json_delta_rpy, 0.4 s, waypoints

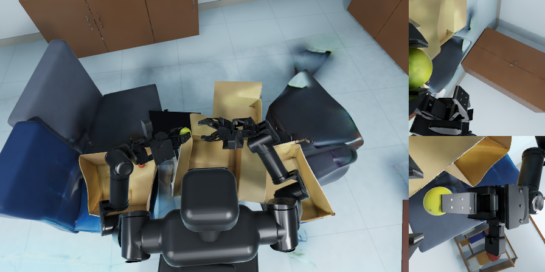R 442 4 474, 13 97 -19, 47 11 87, 65. L 444 76 461, 50 -85 -16, -73 -51 45, 52. Camera -115 10 1401, 49 -2 -87, -7 -100 -2

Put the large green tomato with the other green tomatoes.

{"right": {"position": {"x": 0.5, "y": 8.0, "z": 4.0}, "rotation": {"roll": 0.2, "pitch": -0.7, "yaw": 1.0}, "grip": 0.64}, "left": {"position": {"x": 1.5, "y": -8.1, "z": 8.0}, "rotation": {"roll": -0.5, "pitch": -0.4, "yaw": -0.1}, "grip": 0.43}}
